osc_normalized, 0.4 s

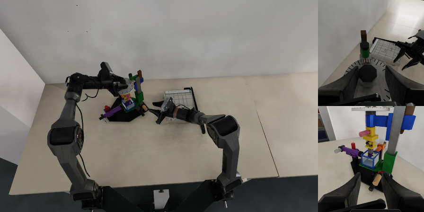R 402 5 124, 46 85 -26, 88 -48 -1, 36. L 470 145 257, 36 -77 -52, -90 -43 2, 46. Camera -130 5 992, 53 -3 -85, -6 -100 0

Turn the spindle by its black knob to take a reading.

[0.000, 0.000, 0.000, 0.000, 0.000, 0.000, 0.28, 0.008, 0.005, -0.003, 0.003, -0.002, 0.008, 0.07]
